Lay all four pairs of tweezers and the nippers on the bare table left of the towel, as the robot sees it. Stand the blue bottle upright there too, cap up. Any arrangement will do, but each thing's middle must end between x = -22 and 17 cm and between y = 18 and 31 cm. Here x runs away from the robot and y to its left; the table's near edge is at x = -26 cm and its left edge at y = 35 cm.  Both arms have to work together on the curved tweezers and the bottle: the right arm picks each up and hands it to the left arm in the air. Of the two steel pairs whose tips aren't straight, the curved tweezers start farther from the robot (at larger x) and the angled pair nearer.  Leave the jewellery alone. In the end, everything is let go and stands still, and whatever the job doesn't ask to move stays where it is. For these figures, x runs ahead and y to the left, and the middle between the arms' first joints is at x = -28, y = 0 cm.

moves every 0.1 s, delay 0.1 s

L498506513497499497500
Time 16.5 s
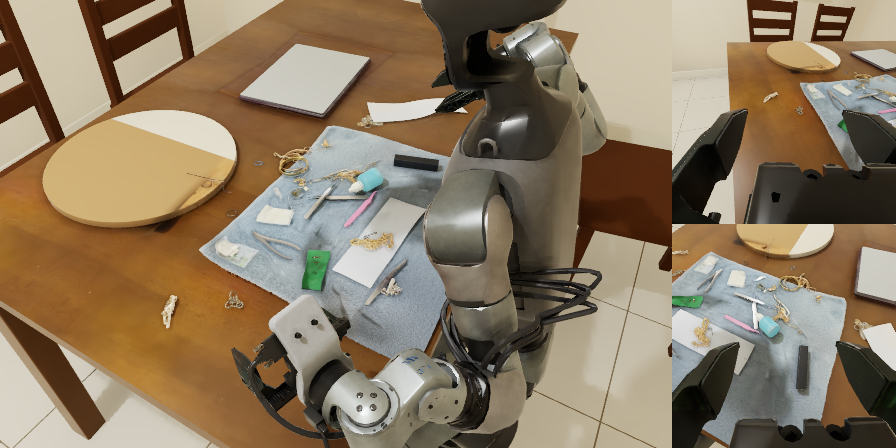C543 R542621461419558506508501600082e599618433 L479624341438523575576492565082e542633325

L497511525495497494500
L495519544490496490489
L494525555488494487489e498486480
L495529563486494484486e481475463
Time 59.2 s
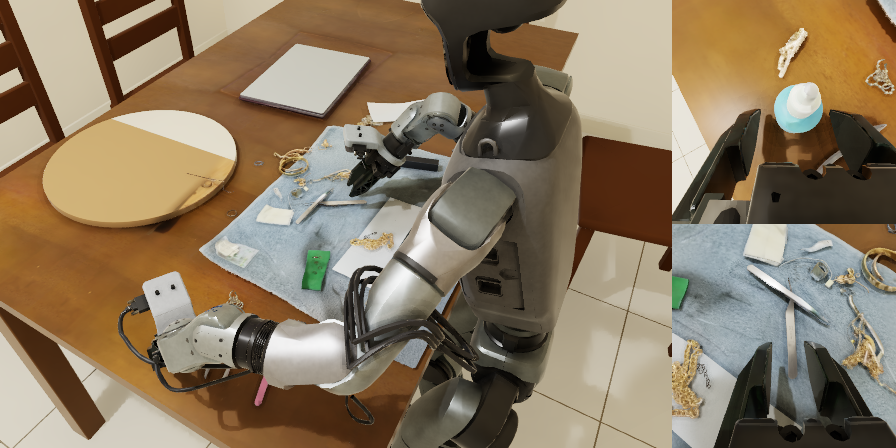C543 R505657440436577495493501600026e571630436 L443663364470575560589499546059e499615325

L503488491
L508480487
L510474487
L512466489
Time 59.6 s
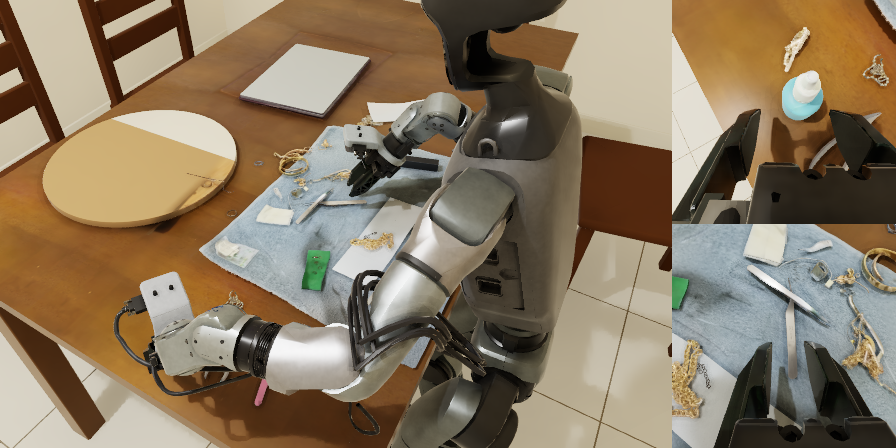C543 R505657440436577495493501600026e571630436 L444658359469575558589501546059e501612321

L512459493
L516459507502504500500
L520462520502508500500
L526475539501513499500
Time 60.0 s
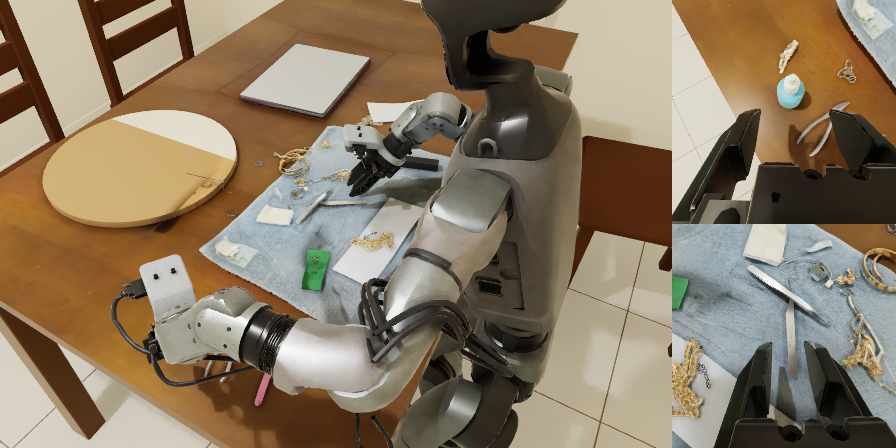C543 R505657440436577495493501600026e571630436 L448645357471575559590501543059e503604315

L530486549499516499500
L534501558497520498494
L537514559495521497494
L536522559494521497487e477523534
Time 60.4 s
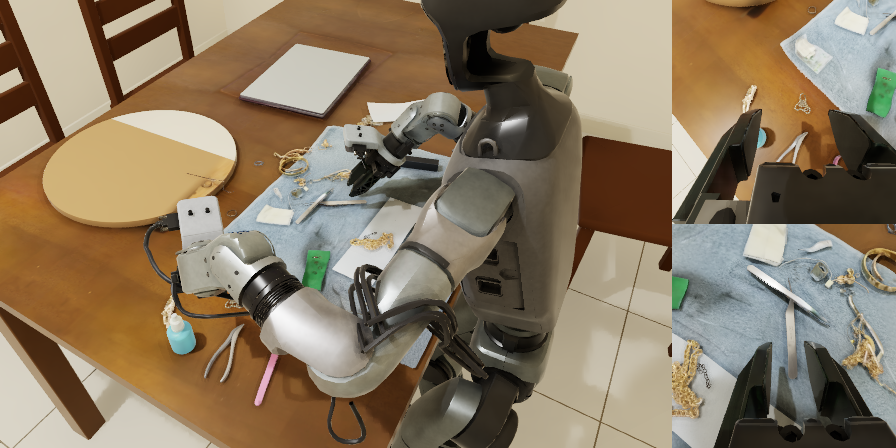C543 R505657440436577495493501600026e571630436 L458638377483574565597503522056e499603319

L533527556492521497490
L531527556492521499486
L529526555492521499490
L529527555492521499486
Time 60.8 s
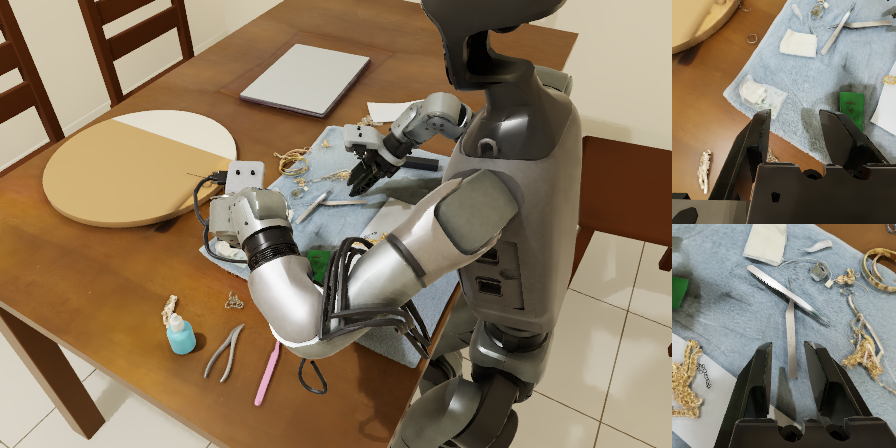C543 R505657440436577495493501600026e571630436 L469643400502576565600502494039e491610335

L527525556493521500490
L525525554493521501487
L524524551494521501492
L519522541494520501500
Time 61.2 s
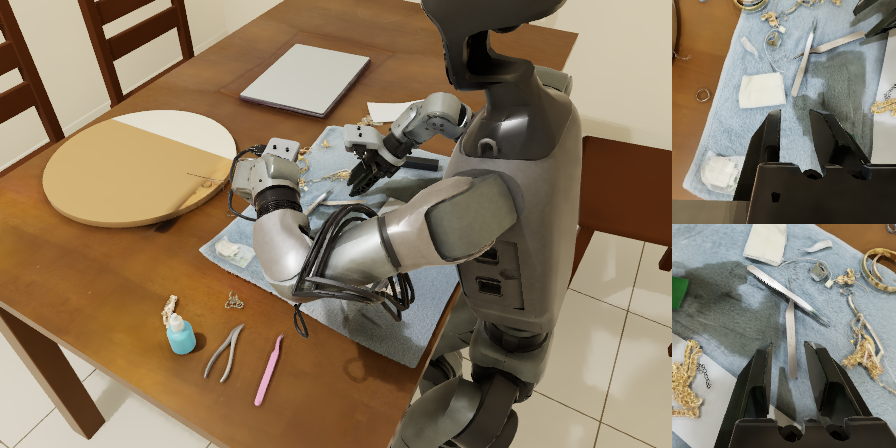C543 R505657440436577495493501600026e571630436 L480650422519579558595501467022e488611355

L515520534495518502500
L508516521496513502500
L506511513497510502500
L502505505498505501500
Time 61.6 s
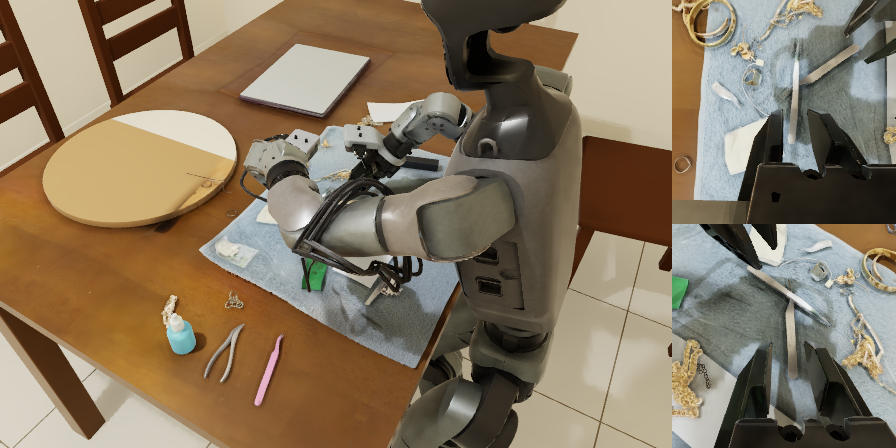C543 R505657440436577495493501600026e571630436 L486656434530582549586499450020e491610370

L502501503499503501500
L501500502
L502499503
L502499502
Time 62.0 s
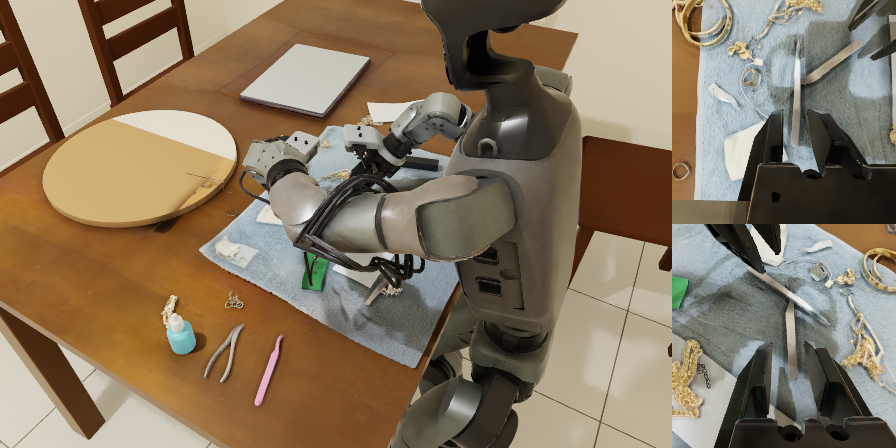C543 R505657440436577495493501600026e571630436 L485657434530582548585499448020e492610372

L503498502
L503499502
hold
hold
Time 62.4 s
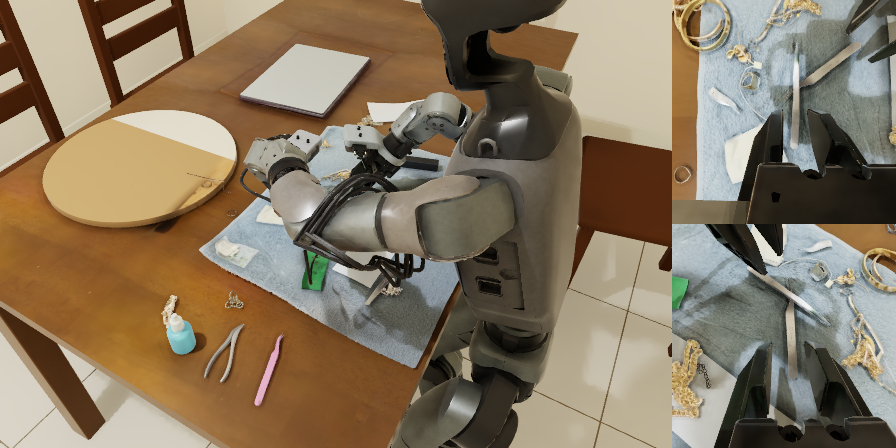C543 R505657440436577495493501600026e571630436 L486657435531582548585499447020e492610372

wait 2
R500507501500498499500 L501506500
R500513503500496500500 L502511500500501500500
R500520503500495500500 L502517500
R500523501499495499500 L502520499
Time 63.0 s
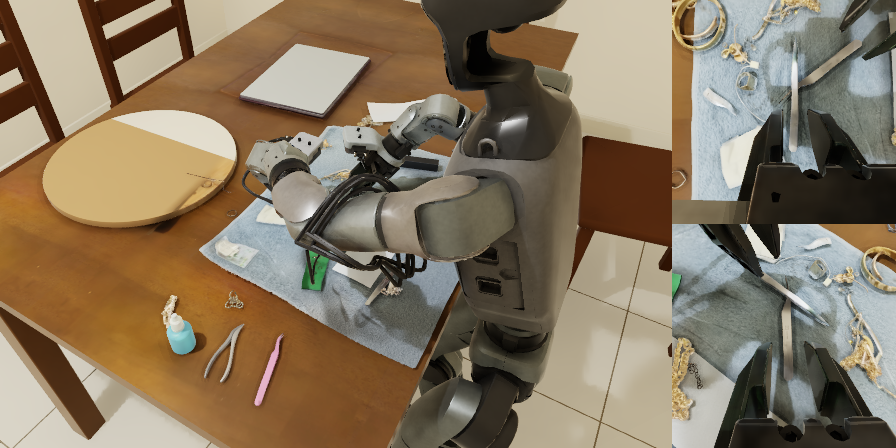C543 R505659442436577494491500600026e572630437 L487659435531583547584499446020e493611373

R499520500499496500500 L501518499501501500500
R501518500499497500500 L500515499
R501513499 L500511500
R501509498 L500508500
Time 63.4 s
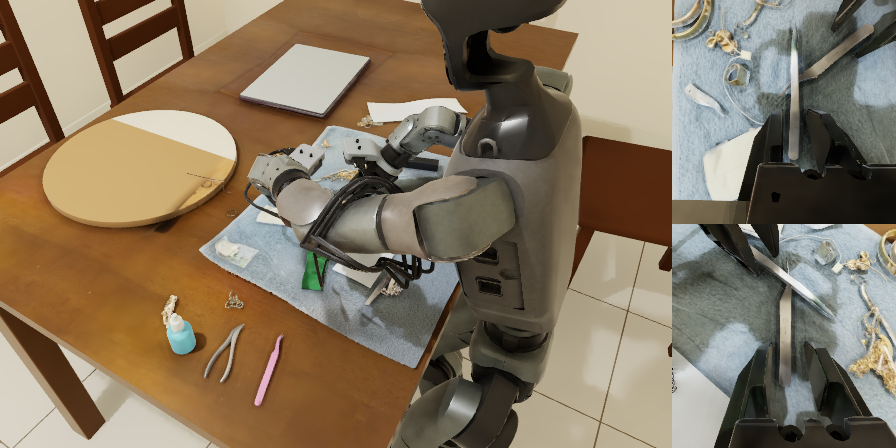C543 R504665442436577492487500599026e574630436 L487664434532582547583499445020e494613374

R501505498500499499474 L500505499500500501480
R502505497500500499474 L500504498499500500480
R503505497499500498489 L502504497498500499493
R503504497499500498491 L502504497499500499493
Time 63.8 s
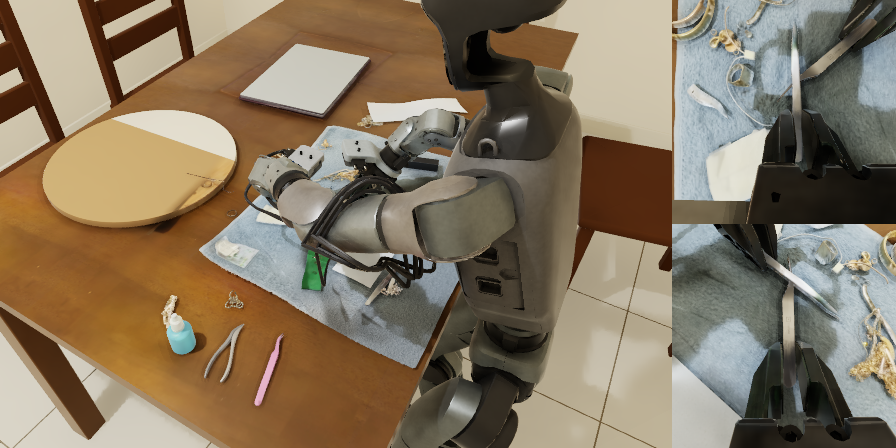C543 R504666443435576492487499599010e575630436 L487665435531582548584501445007e495613375

R503504496498500498491 L502504497499500499493
R503504496498500498491 L502504497
R503504497 L502504497
R503504497 L502503498
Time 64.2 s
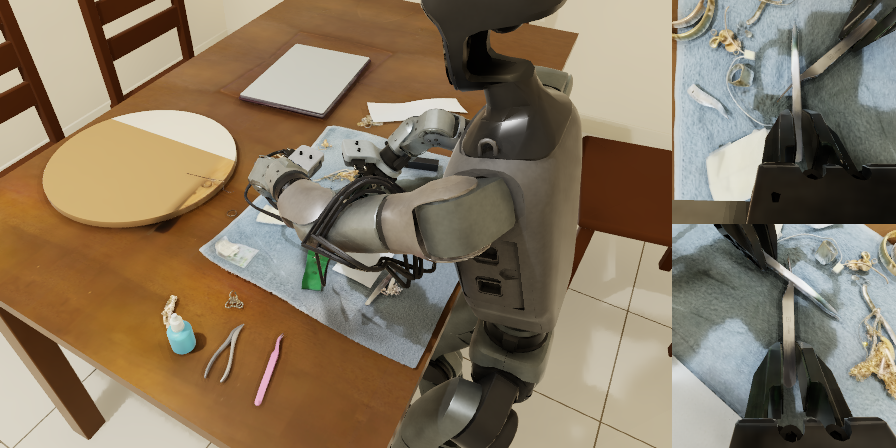C543 R504666443435576492487499599010e574630436 L487665435530582548584501445007e495613375

R502504497 L502503498
R502503498 L501503498
R502503498 L501502498
R502503498 L501502498
R502503499 L502502499
